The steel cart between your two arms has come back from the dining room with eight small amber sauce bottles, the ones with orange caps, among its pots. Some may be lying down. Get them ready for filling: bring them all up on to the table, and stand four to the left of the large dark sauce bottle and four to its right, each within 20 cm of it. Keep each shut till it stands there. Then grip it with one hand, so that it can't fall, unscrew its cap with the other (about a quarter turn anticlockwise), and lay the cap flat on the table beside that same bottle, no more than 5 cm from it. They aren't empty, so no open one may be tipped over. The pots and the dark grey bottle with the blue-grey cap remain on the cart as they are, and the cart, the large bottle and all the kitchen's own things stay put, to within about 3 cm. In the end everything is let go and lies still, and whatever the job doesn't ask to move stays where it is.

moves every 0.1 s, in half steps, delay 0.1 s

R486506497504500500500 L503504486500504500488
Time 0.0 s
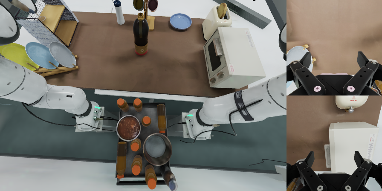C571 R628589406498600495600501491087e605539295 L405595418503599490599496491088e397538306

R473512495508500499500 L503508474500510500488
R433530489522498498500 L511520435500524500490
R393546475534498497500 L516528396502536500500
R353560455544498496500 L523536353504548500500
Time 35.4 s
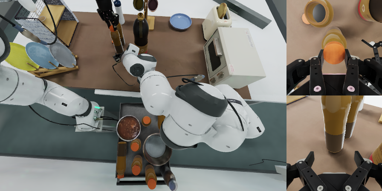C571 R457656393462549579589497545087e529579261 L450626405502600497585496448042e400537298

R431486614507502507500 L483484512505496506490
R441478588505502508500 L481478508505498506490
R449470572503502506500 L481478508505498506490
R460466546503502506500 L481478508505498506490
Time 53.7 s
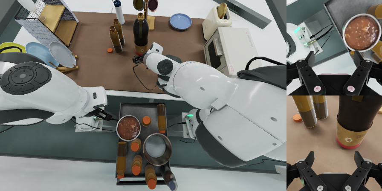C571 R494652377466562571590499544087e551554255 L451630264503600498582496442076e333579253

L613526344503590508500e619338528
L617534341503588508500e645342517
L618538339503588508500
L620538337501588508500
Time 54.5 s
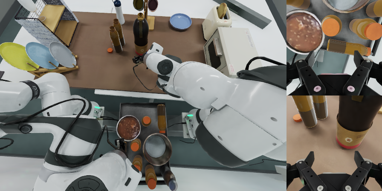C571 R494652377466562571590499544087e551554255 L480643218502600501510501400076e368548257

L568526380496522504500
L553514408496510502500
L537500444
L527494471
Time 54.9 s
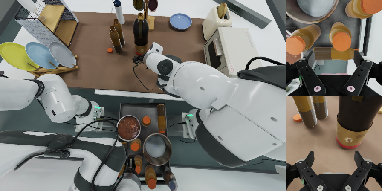C571 R494652377466562571590499544087e551554255 L486648204498600500498499400076e386542258

L521490486
L519490492502496496500
L518490494504496496500
L518490496504496496500
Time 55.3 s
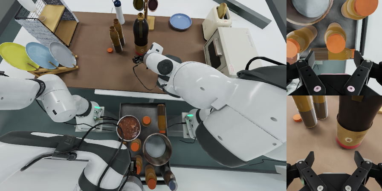C571 R494652377466562571590499544087e551554255 L487648202498600499498499400076e389542258

L516492494
L510496495
L506498497
hold
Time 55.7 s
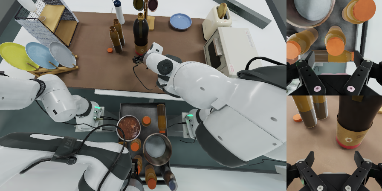C571 R494652377466562571590499544087e551554255 L489646202500600500500500400076e390542258

hold
hold
hold
hold
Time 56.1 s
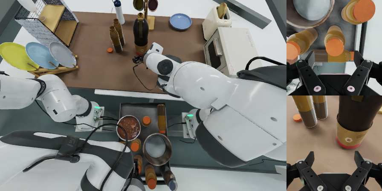C571 R494652377466562571590499544087e551554255 L489646202499600500500500400076e391541259

hold
L498510500
L500518502
L500542502
L500562504
L501564506
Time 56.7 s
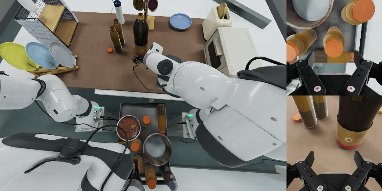C571 R494652377466562571590499544087e551554255 L489650201501600501499501400076e392541258

L499556506
L499536506
L498520504
L496510504
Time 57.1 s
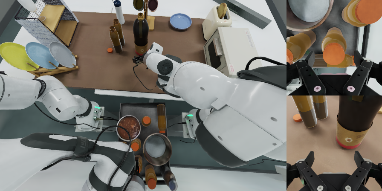C571 R494652377466562571590499544087e551554255 L489656201500600500499500400076e395542258

L496508504
L496508504500498500460
L497508506500498500460
L497508506500498500460
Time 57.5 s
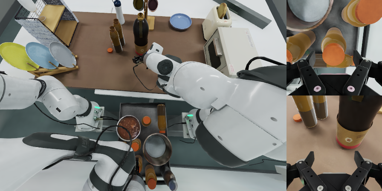C571 R494652377466562571590499544087e551554255 L489656201500600500500500400057e396541258

L496506504500500502460
L496504502500500502460
L496504502500500502460
L496504502500500502460
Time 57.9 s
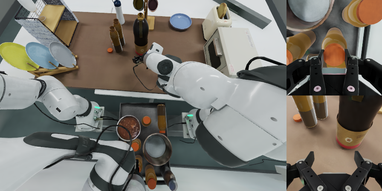C571 R494652377466562571590499544087e551554255 L489656201500600500500500400042e396541259

L496504502
L496504502
L496504502
L496504502
L496490502
L496476502
L496434502
L498392500
L500342496
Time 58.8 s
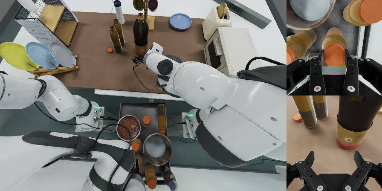C571 R494652377466562571590499544087e551554255 L488653203498600500501500400042e395541260

L505306493
L505284493501504494490
L504276496503504490490
L496280498505506489490
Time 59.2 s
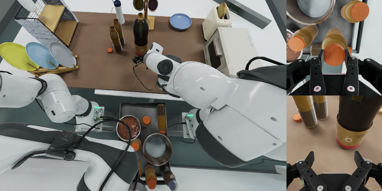C571 R494652377466562571590499544087e551554255 L490629202495600498503498400042e391540263

L490290501505506489490
L482322522503502492490
L478354542503498492490
L468396584503488494490
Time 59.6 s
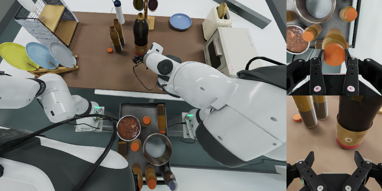C571 R494652377466562571590499544087e551554255 L491606204497600499505499400042e387540263

L457426615503482494490
L446448644503474492490
L438460661501472492490
L430466666499468490490
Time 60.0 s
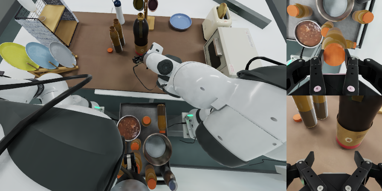C571 R494652377466562571590499544087e551554255 L489601225495600501520502402042e380542263

L426468666497468488490
L426470662497468488490
L426472658497468488490
L430476660497470488490
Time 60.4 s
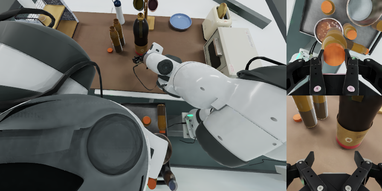C571 R494652377466562571590499544087e551554255 L483600252495600500540502408042e369545261

L432478666499470488490
L435480669501470490490
L437480667501468490490
L438482665501468490490
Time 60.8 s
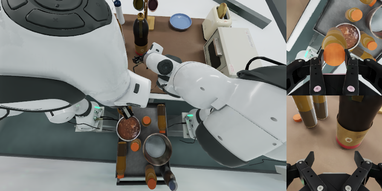C571 R494652377466562571590499544087e551554255 L477602280495600500558502418042e364548259

L440482663501468490490
L444486660501470490490e499522454
L448488660503470488490e512514459
L452490662503470488490
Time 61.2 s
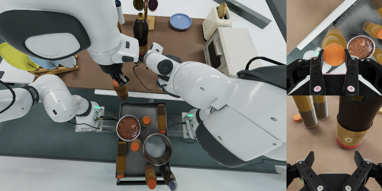C571 R494652377466562571590499544087e551554255 L469604307494600498574503432042e366548257

L454492663503470488490
L460494663503470490490
L466498664501470490490
L471502666501470492490
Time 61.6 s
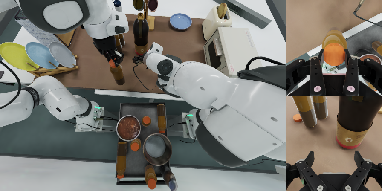C571 R494652377466562571590499544087e551554255 L462608333497600500586503449042e373546257

L473504670499468494490
R487500495502500500500 L473502674499468494490
R475500492504500502500 L476496675499466494490
R436500484508500503500 L478492677501466494490
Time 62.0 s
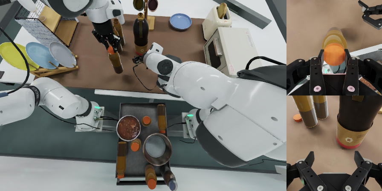C571 R493652376465562571590499545087e551554255 L455615358497600499594502466042e382541265

R403500478513502505500e453558449 L480490675501466494490
R369502477519504506500 L487494648502470496490
R351506481524504504500 L492496621502476496490
R359510512528506501500 L499498585504484496490
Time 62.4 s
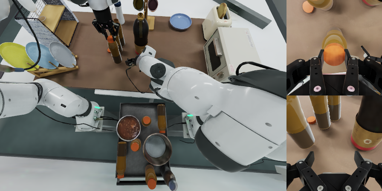C571 R476651370460559570588504547087e547558252 L451621380498600498598502482042e391537278

R372516543532508501500 L502500560504490496490
R398522585530510503500 L502496538505496493490
R417528613528510503500 L501492526505498493490
R434526621522508502500 L500478518505498493490
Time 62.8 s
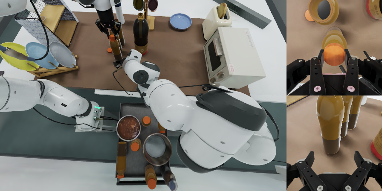C571 R459652375460551576589501546087e537570250 L451627387498600497599502486042e395536286

R441520617518506502500 L499474510506500495490
R449514594512504503500 L499474510506500495490
R457510571510502503500 L499474510506500495490
R468512539508502501500 L499474510506500495490
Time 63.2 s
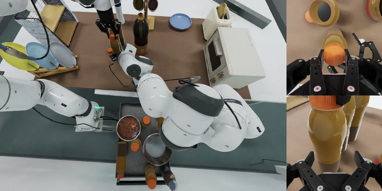C571 R453653390461547579590500545087e530578258 L451627388498600497599502486042e396536286

R478514518506502499500 L499474508506500495490
R484516506506502497500 L499476506504500496490
R488518501506502497500 L498476502
R490516503506502497500 L500478500
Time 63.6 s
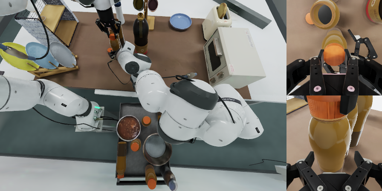C571 R451653392460547579589501545087e528580262 L451626389499600499599501486042e396536286

R492516505506502497500 L502480498
R494516505506502497500 L499484494
R498514504506502497500 L499490490
R503510506506502497500 L497496488
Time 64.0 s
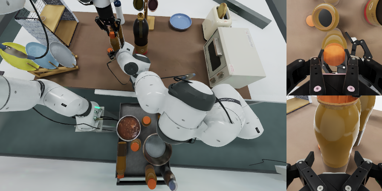C571 R450654392460546579590500545087e527582261 L451624390499600500599501487042e395536286

R502504504 L497500488
L499502492
R502496498 L501504494
R504496498 L502504496
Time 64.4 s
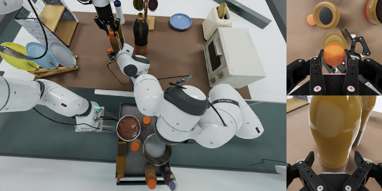C571 R449655393461544581590498544087e526585260 L451623389499600500599501486042e395536285

R504498498 L502504496
R506500499 L502504498
R506502497 L502502498
R504502498
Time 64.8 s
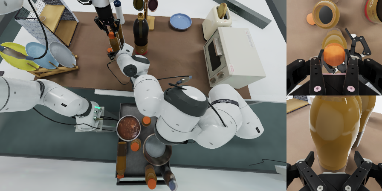C571 R450655393461544581590498544087e526585259 L451623389499600499599501486042e395536285

R504502498
R504502498
R504500498
R504500498
R504500498 L500504502
R504500498 L500508500
R504500498 L500514500
R504500498 L502518502
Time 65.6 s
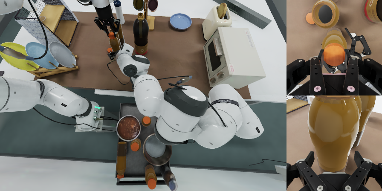C571 R450655393462544581590498544087e526585260 L451624388499600498599500486042e395536285

L502520504
L505518506
R500502496 L505514508
L505510508
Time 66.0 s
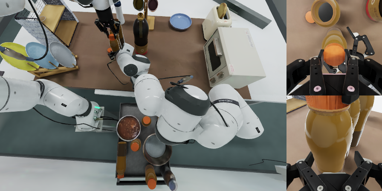C571 R450654393462545581590499544087e527584260 L450626388499600498599501486042e395536285

L505506510
L505504510
L505504510504500498519
L505504510504500498519
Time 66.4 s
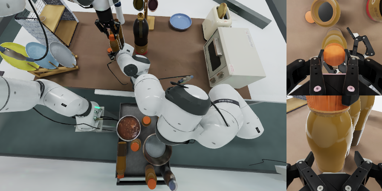C571 R450655392461545580590499544087e527584260 L451626388499600498599500486042e395536285

L505504508502500500519
L502504504500500500511
L500504500
L500504500
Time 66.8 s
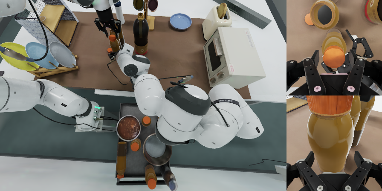C571 R450655392461545580590498544087e527584260 L451626389500600500599500486060e395536285

L500504500
L500504500
L500504500
L500504500
L500504500
R498500502500500500460 L500504500500500500460
R498500502500500500460 L500504500500500500460
R498500502500500500460 L500502502500500500460
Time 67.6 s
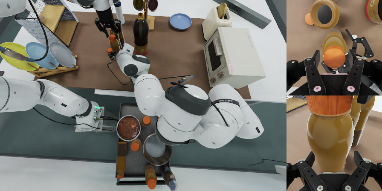C571 R450655392461545580590498544070e527584260 L451627388500600499599500486041e395536285

R498500502500500500460 L500502502500500500460
R502502504500502500460 L500504498498500502460
R502502504500502500460 L500504498498500502460
R502502504500502500460
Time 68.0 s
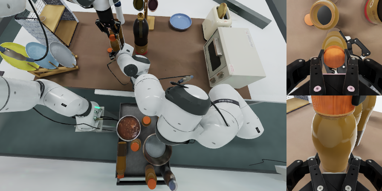C571 R450655392461545580590499545059e527584260 L451627389500600500599500486041e395536285

R502502504
R502502504
R502502504
R502502504
R502504504 L498502498500484502490
R502504504 L498500498500468502490
R502504504 L498500498498438502490
R502504504 L500500498498414502490
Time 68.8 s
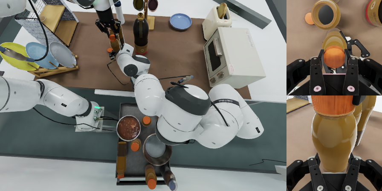C571 R450655392461545580590499544059e527584260 L451627389500600500600500497041e395536285

R502504504 L500500498498392502490
R502504504 L500500498498380500490
R500504504 L500500496498376500490
R500504502 L502500496498376500490
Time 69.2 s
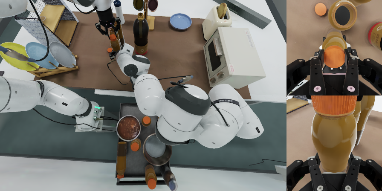C571 R450655392461545580590499544059e527584260 L451627389500600500586500551041e396536285

R500504502 L502500496500382500490
R500504500 L502500496500388500490
R498504500 L502500496500398498490
R498504498 L504500496500406498490
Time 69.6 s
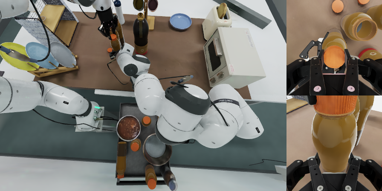C571 R450655393462545581590500543059e527584260 L451627389499600500545500589041e398536284

R498504498 L504500496500412498490
R498504496 L504500496500416498490
R498504496 L504500496500424498490
R498504496 L504502496502428498490
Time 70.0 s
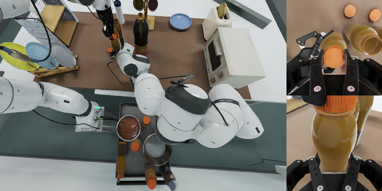C571 R450655393462545581590500543059e527584260 L451626389499600499505501600041e399536284

R496504496 L504500498502444498490
R496504496 L502498498502460498490
R496504496 L502492498502474498490
R496504496 L502486500502484498490
